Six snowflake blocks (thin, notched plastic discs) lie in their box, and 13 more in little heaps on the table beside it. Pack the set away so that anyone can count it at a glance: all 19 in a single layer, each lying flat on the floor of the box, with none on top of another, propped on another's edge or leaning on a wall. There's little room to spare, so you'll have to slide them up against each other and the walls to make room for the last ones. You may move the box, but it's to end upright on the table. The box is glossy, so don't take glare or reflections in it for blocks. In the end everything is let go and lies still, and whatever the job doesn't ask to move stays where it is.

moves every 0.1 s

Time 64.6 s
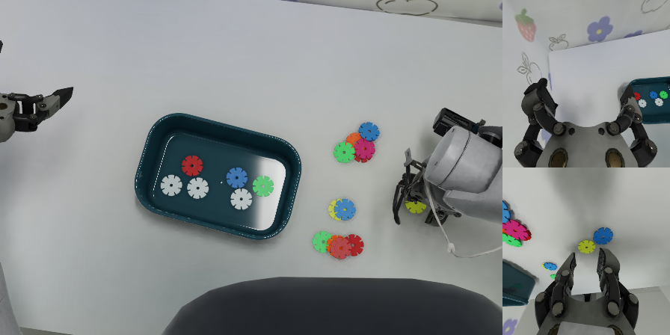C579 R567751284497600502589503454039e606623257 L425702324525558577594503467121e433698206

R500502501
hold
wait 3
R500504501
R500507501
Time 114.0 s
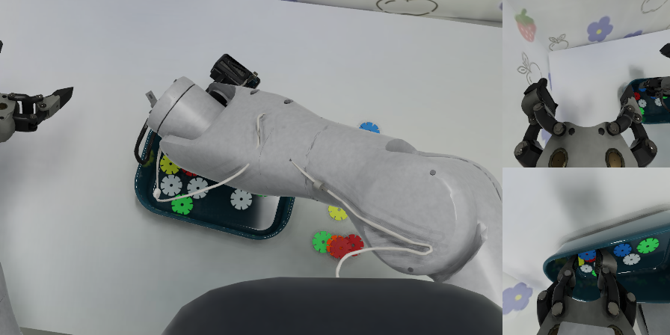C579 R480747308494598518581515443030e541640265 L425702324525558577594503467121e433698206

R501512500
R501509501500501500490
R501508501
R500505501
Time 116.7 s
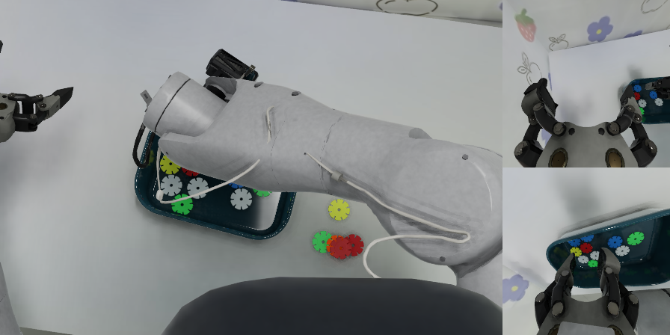C579 R482737305495599515586512450040e547634268 L425702324525558577594503467121e433698206

R526475489498491499500
R531486490499492499500
R535495487498493498500
R536498488498494498500e520475501
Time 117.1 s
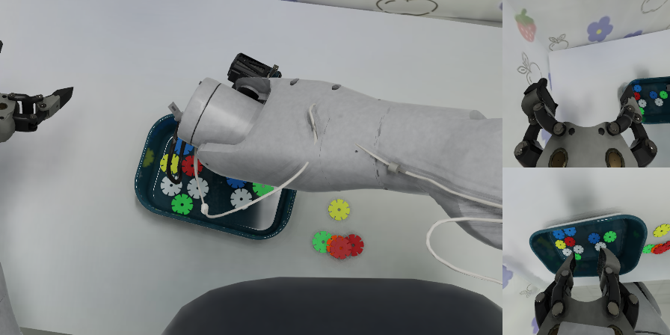C579 R493732299495599512591510460040e558624269 L425702324525558577594503467121e433698206

R536500488498494499500e517473499
R538499490499493498500
R537499489499494498500
R536499488499494499500
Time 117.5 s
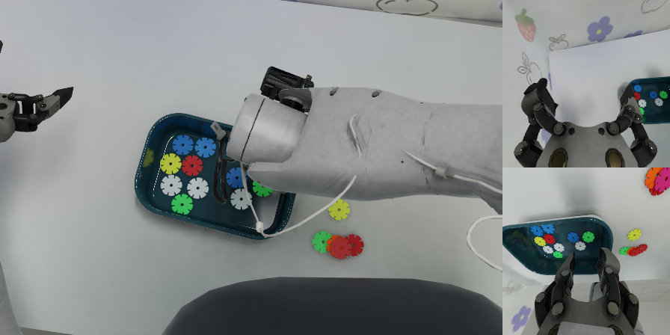C579 R507732294495599510595508469040e566616268 L425702324525558577594503467121e433698206

R536500487498494499500e516479495
R536500487498494499500e514479494
R537499490499494498500
R536499488498494498500
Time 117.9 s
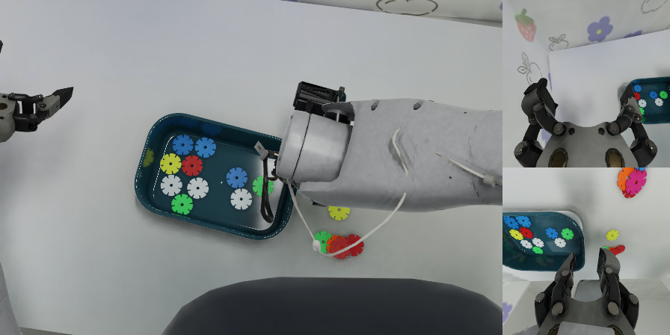C579 R521732288496600507597506477040e573610266 L425702324525558577594503467121e433698206

R535502488498494499500
R535505488498493499500
R530513489498493499500
R523520491498493499500
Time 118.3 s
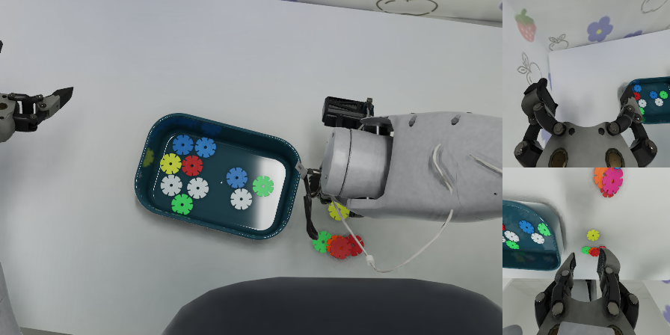C579 R533735284496600504599505488040e579608265 L425702324525558577594503467121e433698206

R513523493498495499500
R507523496498496499500
R502520499499497499500
R501517499499497499500
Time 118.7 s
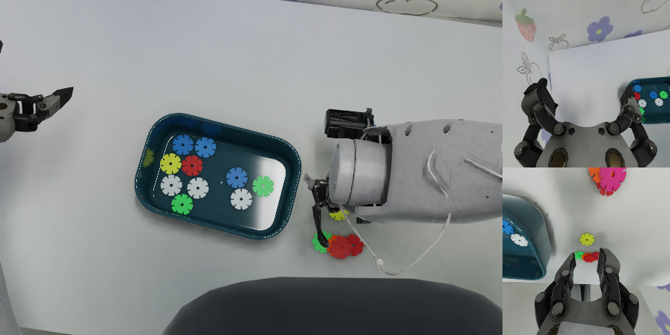C579 R535743282497600502600503493040e578613267 L425702324525558577594503467121e433698206

R500514500
R501512500
R501510500499499500500
R500508500
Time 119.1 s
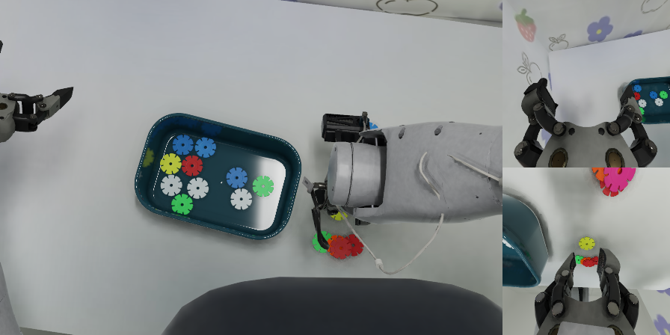C579 R535747282497600501600503495040e576617268 L425702324525558577594503467121e433698206

R500505501
R500505500
R500506501500499499500
R501505501
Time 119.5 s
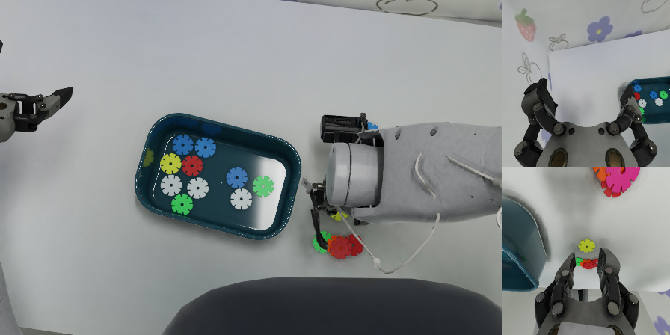C579 R535749282497600501600503496040e576618268 L425702324525558577594503467121e433698206

R500505501e504507501
R501506500e505508501
R498504500
R498501501
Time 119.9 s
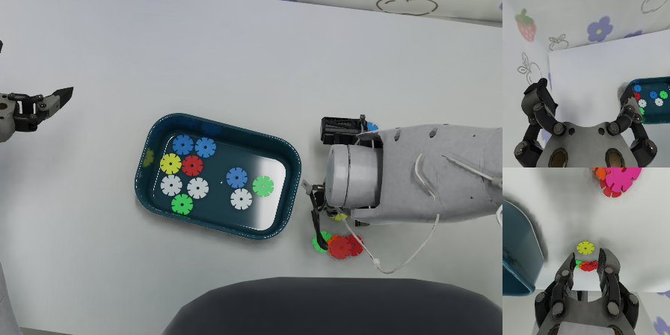C579 R536751281498600500600502496040e577620269 L425702324525558577594503467121e433698206

R498500501
hold
hold
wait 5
R500505501
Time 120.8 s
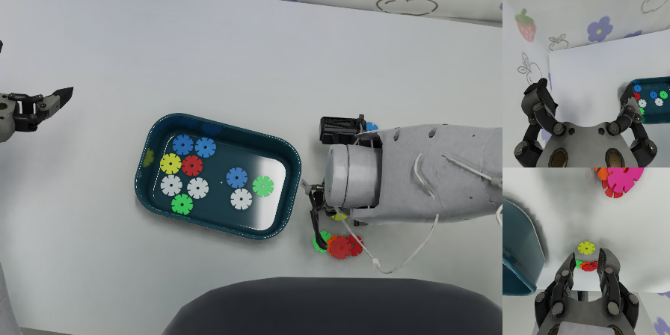C579 R535751282497600501600503496040e576621269 L425702324525558577594503467121e433698206

R500510501
R500511499
R502511499
R502507499500500500481
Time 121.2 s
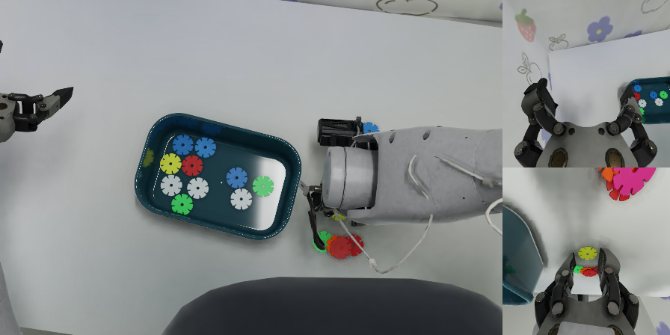C579 R535755282497600501600503496037e576624269 L425702324525558577594503467121e433698206

R502503500500500500481
R503501499500500500488
R502501499500500500493
R502501499500500499493
R502501499500500499493
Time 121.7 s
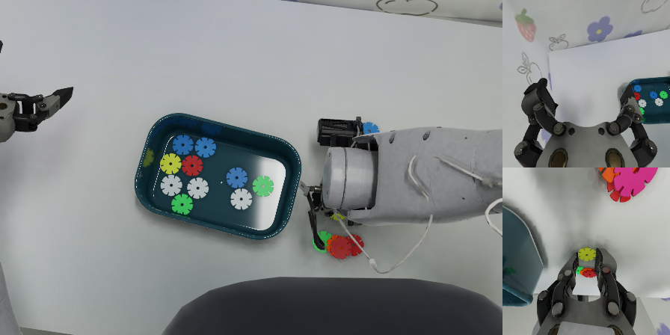C579 R535755282497600501600503496029e576624269 L425702324525558577594503467121e433698206

R502496499
R502491499
R502480499
R500471499
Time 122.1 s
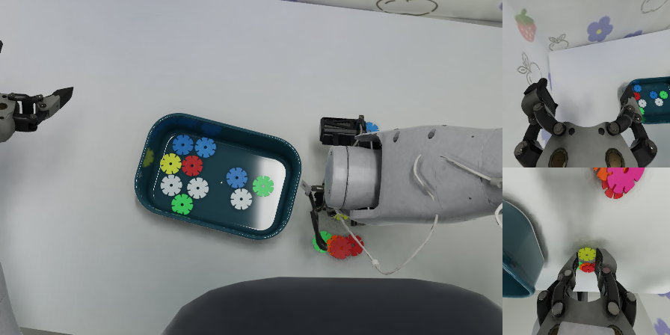C579 R535750281498600501600502496029e577620269 L425702324525558577594503467121e433698206

R500480501e511487496
R500492501e508497498
R500500498
R500500497
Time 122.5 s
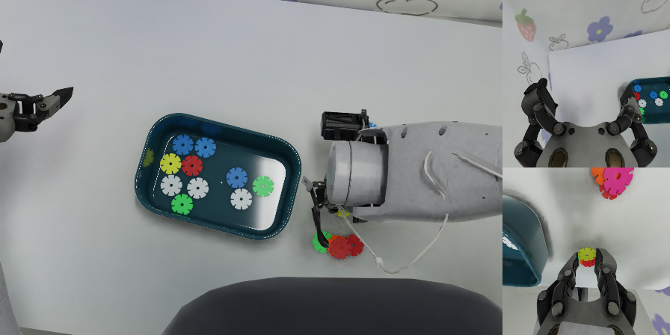C579 R535746282497600502600503496029e579617268 L425702324525558577594503467121e433698206

R500500498
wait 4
R500493499
R499486499
R495472501499499501490
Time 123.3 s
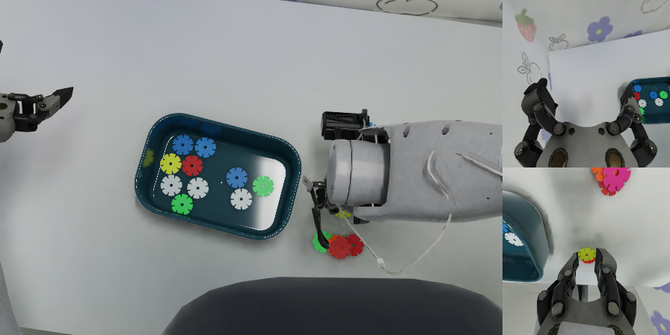C579 R535743281497600500600503496029e579615267 L425702324525558577594503467121e433698206

R491461501498498501490
R479468504
R469480505500499500490
R463491503
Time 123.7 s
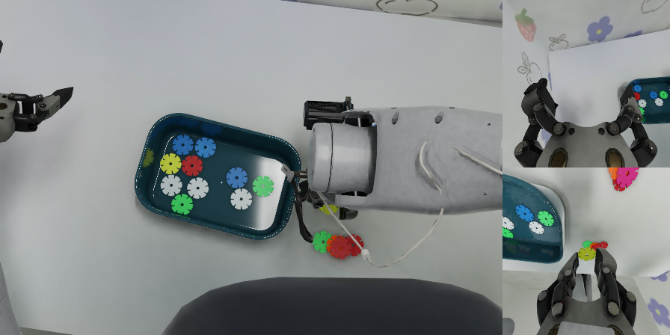C579 R526732282497600498600503497029e576609266 L425702324525558577594503467121e433698206

R462496504500498500490
R462500502499498500490
R462501502499498501490
R462501503499498501490
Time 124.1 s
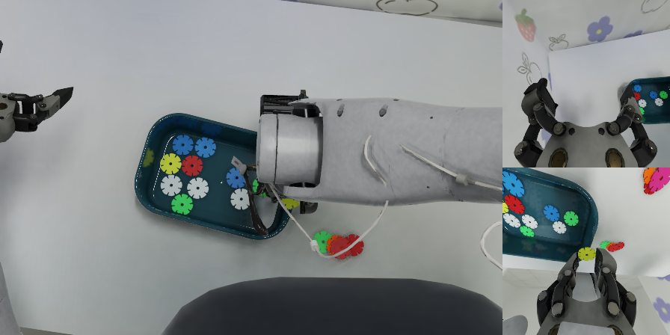C579 R512731284497600497600503500029e565612267 L425702324525558577594503467121e433698206

R462501502e465506499
R461500502499499500490e464506497
R463501503
R463501503499499500490
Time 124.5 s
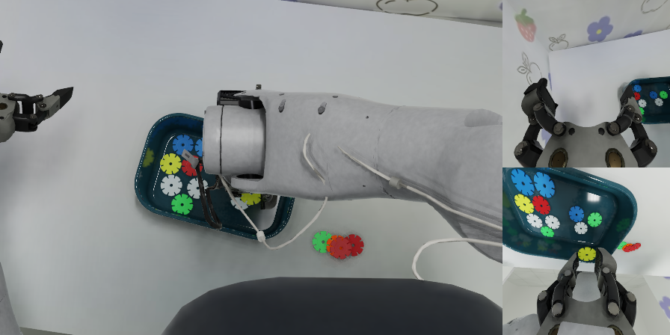C579 R497731285497600495600503500029e553615267 L425702324525558577594503467121e433698206

R462501501
R462506501499498500490
R463512499
R474521496499498500490
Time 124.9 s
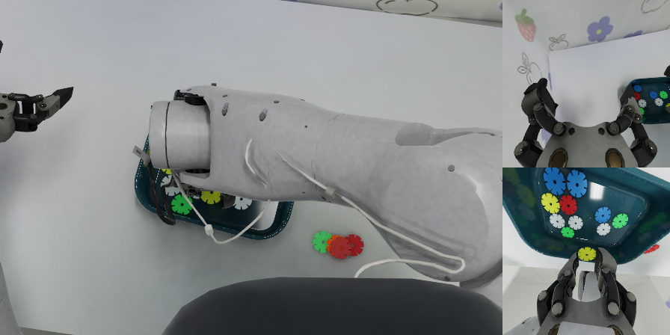C579 R483734285497600493600504502029e542622265 L425702324525558577594503467121e433698206

R483527494e488531498
R493527494499499500490e496529500
R496524492
R499520495
